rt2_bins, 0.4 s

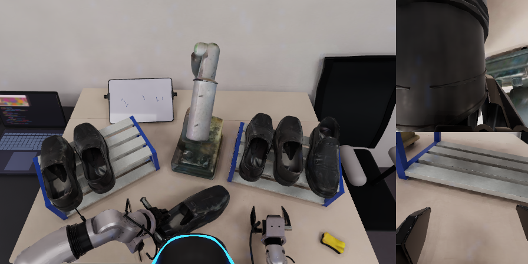R 274 -255 56, 97 -11 -22, -8 -99 15, 86. L 230 74 142, 42 -45 -78, 75 66 3, 7. Camera 1 3 837, 61 -3 -79, -2 -100 2

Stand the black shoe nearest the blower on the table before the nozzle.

0 128 128 128 128 128 128 1 128 126 94 115 122 120 255
